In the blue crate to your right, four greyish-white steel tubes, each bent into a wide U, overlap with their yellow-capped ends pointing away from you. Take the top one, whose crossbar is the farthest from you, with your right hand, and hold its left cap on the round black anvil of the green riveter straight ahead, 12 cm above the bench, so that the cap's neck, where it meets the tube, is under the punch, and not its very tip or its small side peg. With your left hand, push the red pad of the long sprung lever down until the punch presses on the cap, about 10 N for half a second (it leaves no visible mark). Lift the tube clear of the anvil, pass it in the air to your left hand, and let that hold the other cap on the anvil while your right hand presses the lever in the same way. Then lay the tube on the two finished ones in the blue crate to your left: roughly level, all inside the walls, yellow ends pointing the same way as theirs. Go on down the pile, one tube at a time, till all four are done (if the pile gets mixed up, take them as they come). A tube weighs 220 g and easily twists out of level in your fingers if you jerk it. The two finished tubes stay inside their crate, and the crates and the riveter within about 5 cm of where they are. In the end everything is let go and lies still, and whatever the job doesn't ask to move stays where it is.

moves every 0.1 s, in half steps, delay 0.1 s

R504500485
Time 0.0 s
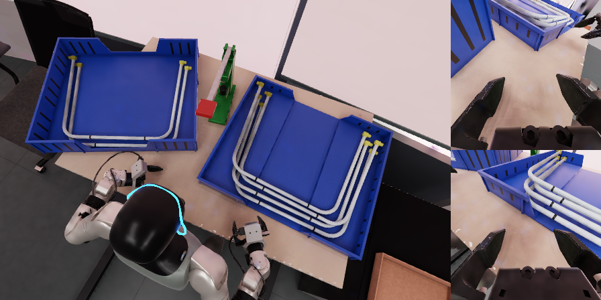C566 R527731284484549586597494522082e509698207 L451732321591538516526477406082e397703271

R506500471497498499500
R518498443492494493475
R526496427491490489475
R543492441490480474475
R555488466492470464487
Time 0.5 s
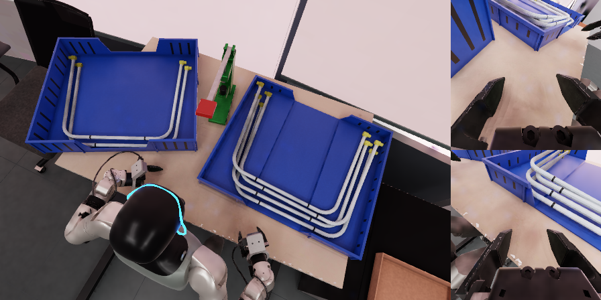C566 R530731274482554582596492526056e508693205 L451732321591538516526477406082e397703271

R567486507490458450489
R572486533490452443494
R575486549490448439493
R576490551490448439495
R576494551488448440492
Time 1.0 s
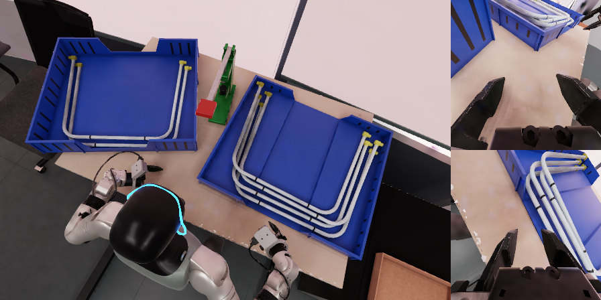C566 R543728279479567572571460558039e523691212 L451732321591538516526477406082e397703271

R579492552488448440494
R574496547481456445493
R570502543477466449495
R559510537467490462500
R552514533461510472500
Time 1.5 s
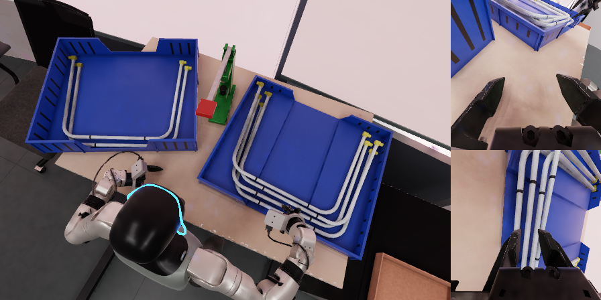C566 R558725293487581558525446581029e537688230 L451732321591538516526477406082e397703271

R546516529456530481500
R546514529453544484500
R539514524457546487500
R536512517462542489500
R530506504474530490500
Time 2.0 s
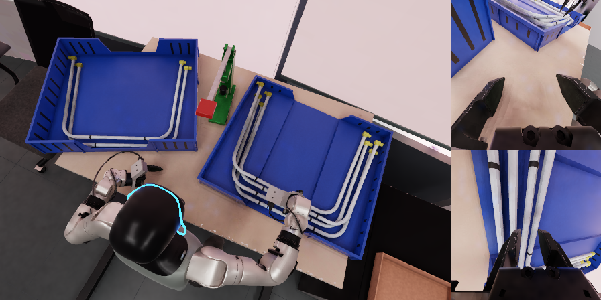C566 R565729302506595530535470588028e540688246 L451732321591538516526477406082e397703271

R522500501483520492500
R517494499493512494500
R511490506498506496500e504484509
R510488507e504484505
R508486507
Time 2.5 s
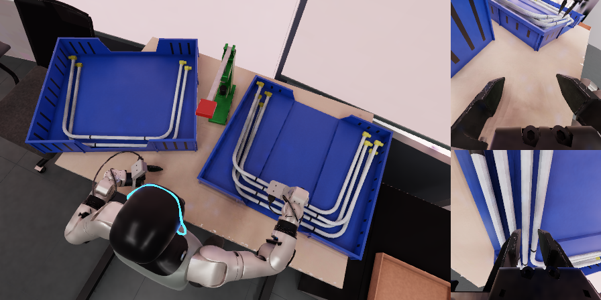C566 R567731302512598517543479588028e540688252 L451732321591538516526477406082e397703271

R510486507
R511482506505504498500
R509486505
R504490505
R502494504
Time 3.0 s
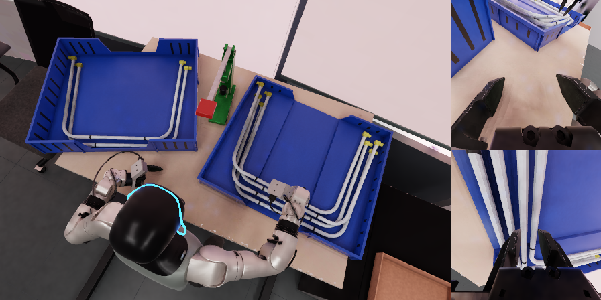C566 R568730302513597518545478587028e541686253 L451732321591538516526477406082e397703271

R501496502
hold
hold
R502504505 L507486506505502502500
R504508509 L514472511512504503500
R506522513 L530438528525512506484
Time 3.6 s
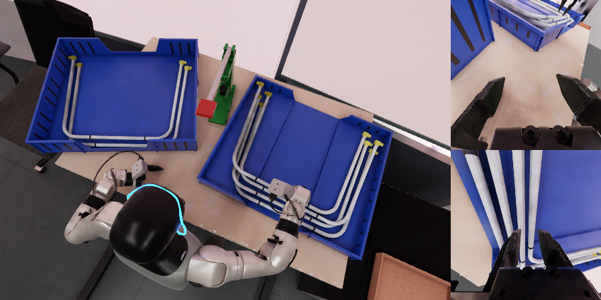C566 R569729303513597520545476586028e541686253 L452731321591538516525479406082e397702273

R504534514 L541410541537516509484
R508536512 L554382550547520512476
R509536511 L560372554550520514483
R509532511 L559370557553522515476
R510528513 L552376556554522517483
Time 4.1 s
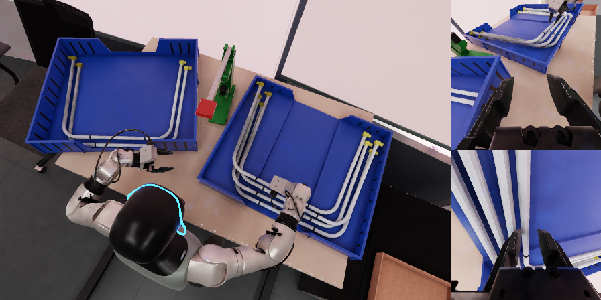C566 R571734307513597521546476586028e539687259 L464707332591540515510514402047e397697289

R508522512 L538388551557524518484
R506520508 L525398550559524519492
R503514503497498499481 L515404552565526521489
R500512500497498499481 L509404553569528521493
R496506502497498499490 L505406555572528522490
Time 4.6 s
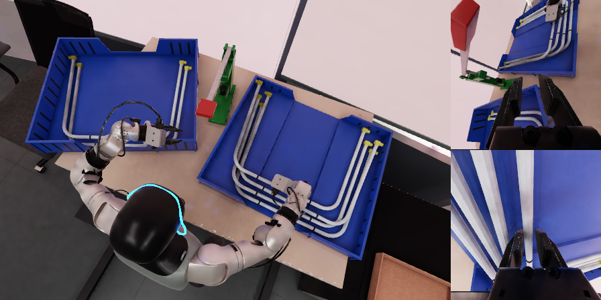C566 R573737309513597520546476585017e538686264 L473680341589544515484559421023e403682309

R496506502497498499495 L502408556572528522493
R495500504504496500495 L502408556572526522491
R495496504511494499495 L502410558572526522494
R494488507525492502504 L508420551567524522494
R495482509534492502500 L513432547563522522500
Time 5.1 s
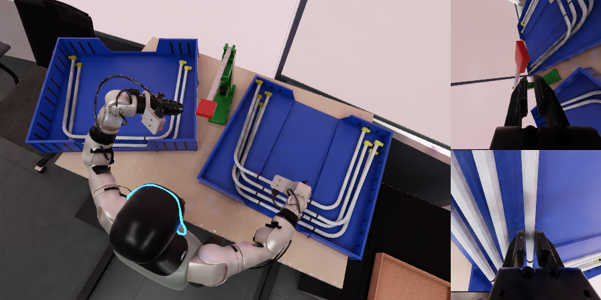C566 R573737309513596524544473585014e538687262 L476656351587546519460587472007e415670319

R497478512541492503500 L528468529545516517495e544448511
R497474517547492503500 L544494515532510512500e528468505
R498472519550492504500 L558518498517506508500
R498470519549490502500 L566520485510504502500
R500472515542492501500 L551514486506500499500
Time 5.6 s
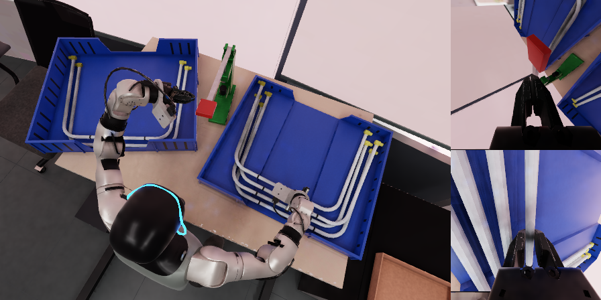C566 R572735309509586550541451577014e539690251 L485653354584549522449586502000e424663322

R501476513533494500500 L535506491
R502480510522496501490 L516494497
R502486505513500500490 L506490499
R503486501507500501490 L501488502
R503482501 L501488502
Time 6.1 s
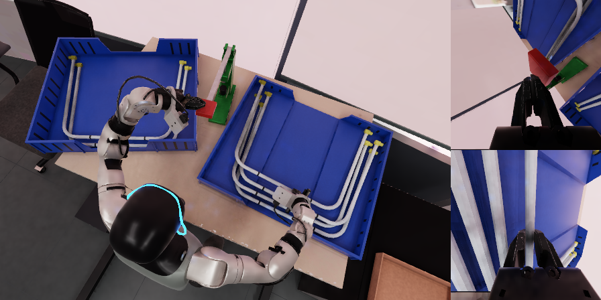C566 R572733311507576564539438569013e539691247 L491656353584549523449586504000e426665322

R502466499 L501488502
R497450499503500497490 L501488502
R491428500506500493490 L500490500
R483410506508500490490 L500490500
R467400504508498490490 L500492500
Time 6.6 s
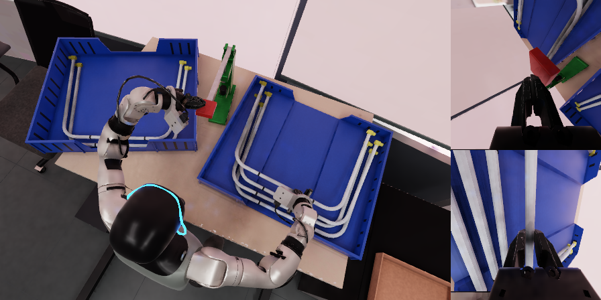C566 R571726309509577563537439570013e540688243 L491655353584549523449586503000e426664322

R457400498507496492490e506452455 L500494500
R451418485507496497490e501452449
R449436475508496499490 Le494492496
R452456467509494500490 Le492492497
R460456465512494497490 L501504497
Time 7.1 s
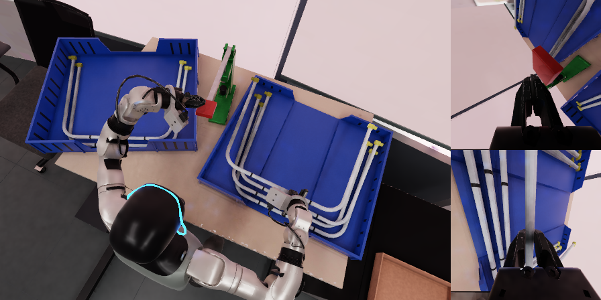C566 R562713303510578562534439572013e540680232 L491654353585548524450587504000e426664322

R467458467514494496490 L502504499
R470462463514494496490
R472468462512494497490
R475474461510494493490
R485476472507496492490
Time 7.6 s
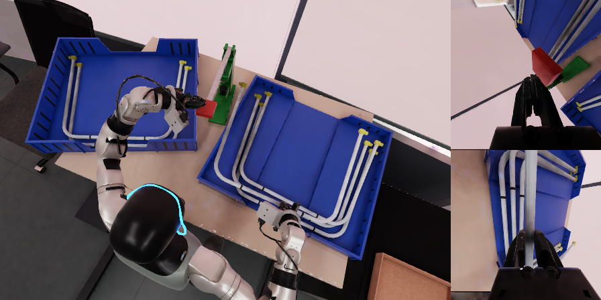C566 R554709293506576565532437571013e535680220 L491655353585548524450586504000e425663322

R491482480506498493490
R498486490505500496490
R502494495
R504496498
R504498498
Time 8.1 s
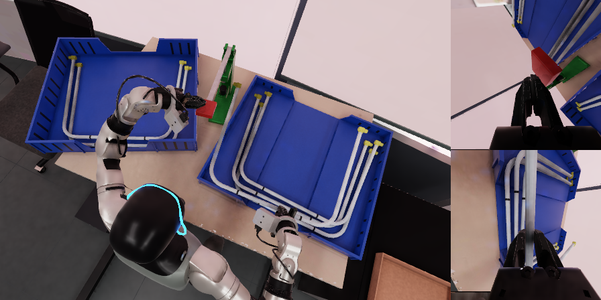C566 R551707290506575566529435570013e532682216 L491655353584548524450586504000e425663322

R504498498
R505498498
R506496499
R504496500
hold
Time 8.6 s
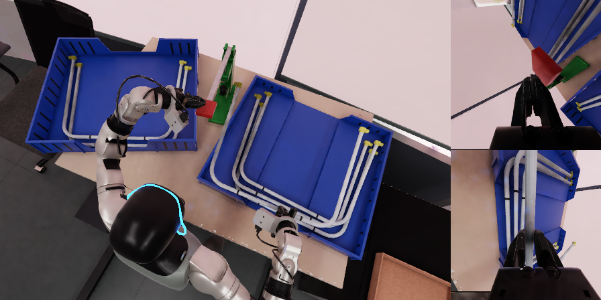C566 R552707290507574567529434570013e532682216 L491655353584548524450586504000e425663322

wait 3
R496502500
R490502502
R477504506500498500490
R467506510
R457508513498496501490
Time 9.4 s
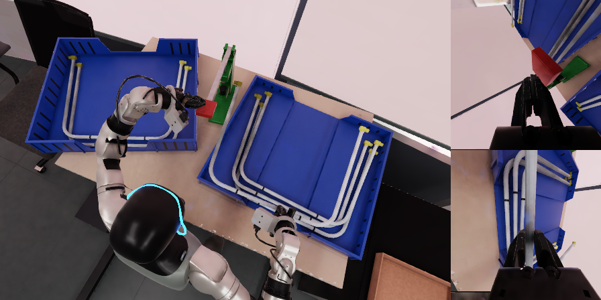C566 R550707290507574567529434569013e532682216 L491655353585548524450586504000e425663322

R453510513
R455512512501496502490 L500508500
R459514512 L501516502500502500500
R471516509 L503542501
R478518505 L504564498500502500500
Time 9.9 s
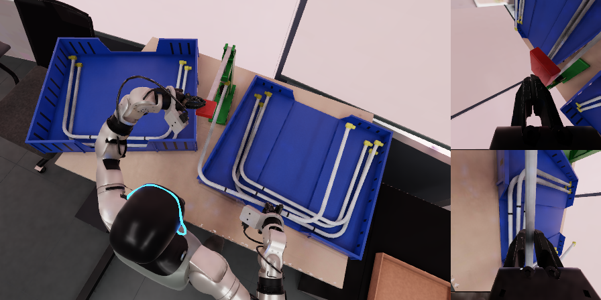C566 R541709293505573568528434570013e532683216 L491656353585548523450587504000e424665322

R488516503 L501584493
R492514501 L499594487500502500500
R496508502 L499598489
R498504501 L500596491
R497504499 L502582495
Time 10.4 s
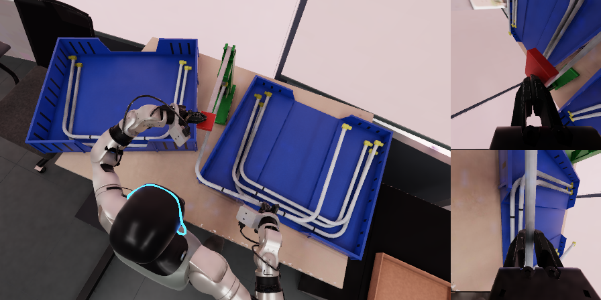C566 R539711293505573568528434570013e532683217 L491676352586547521451587502000e418674320

R497504499 L502574499
L501562502
L501556502
L498548501499502507500
L494550501497500512500
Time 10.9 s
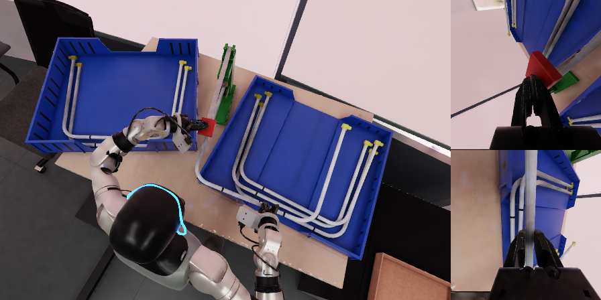C566 R539711293505573568528434569013e532683216 L493685352588541522457590506000e416680318

L491550500495500513500
L491548500495498513500
L489548501493498514500
L488548499492498517500
L488548499492498517500
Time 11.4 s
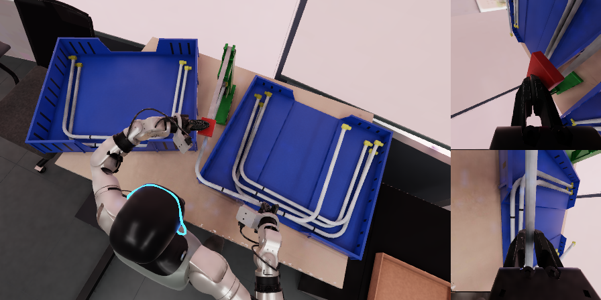C566 R539712293505573568528434569013e532683216 L493685352590539522459591508000e416680318

L488548499492498517500
L488548499492498517500
L488548499492498517500
L488548499492498517500
L488548499492498517500
L488534499492498517500
L488520499492496517500
R500498500 L488482499492496517500
R500496500 L487448501493496514500
R496492502 L492402506496496506500
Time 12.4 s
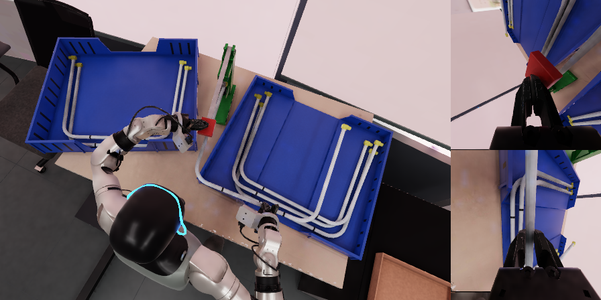C566 R539712293505573568528434570013e532683217 L492683352586546521452587506000e418678319

R494488501 L492380510496496502500
R483486506 L489382514499500503500
R476484509 L485398516502504505500
R476486524502500499490 L475428518516514506514
R483490534504498500490 L465452520526520508511
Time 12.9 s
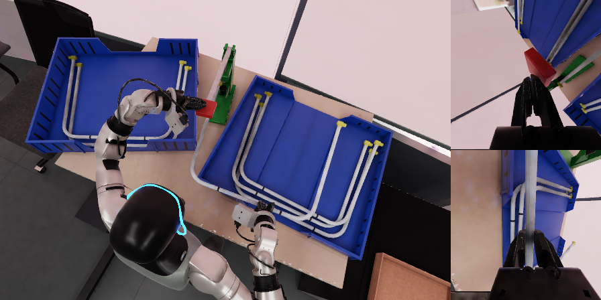C566 R535709294504574567526434571013e533682219 L491656354586546523451587510002e425664322

R495496551506498499490 L461490526529520511518
R504502557507498501490 L463516530531518515511
R513506562 L468562541522506519510
R517510561503504503490 L473588547513496518505
R517512561 L478608554506486519506
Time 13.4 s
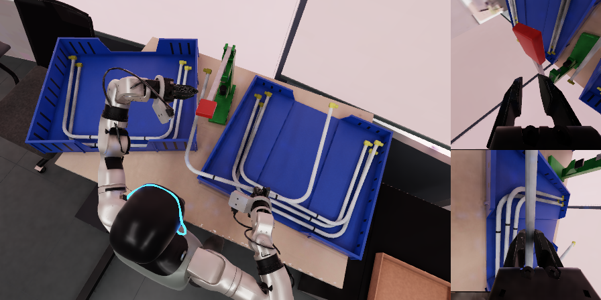C566 R533707307501570571521430569013e539680230 L484656361585547523447579531025e429658322

R517514561503506501490 L481610555506482519500
R511510563502508499490 L485604553506480517506
R507506565501510497490 L484596551505478515505
R497500572501512497490 L481574541499472512500
R490498575500516496490 L479560531495470509500
